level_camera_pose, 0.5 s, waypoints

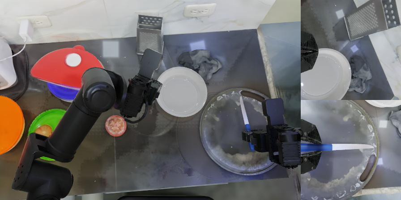R 342 953 184, -3 94 34, 99 -1 11, 16. L 14 891 345, 24 83 50, 90 -1 -43, 0. Camera 1022, 0 95 30, 100 0 0
R585738296497594534599499511016 L504723336524583550590499457000

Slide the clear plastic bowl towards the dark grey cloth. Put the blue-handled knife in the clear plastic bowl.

R548732321492587548599501514000 L453716338517585550595499470000
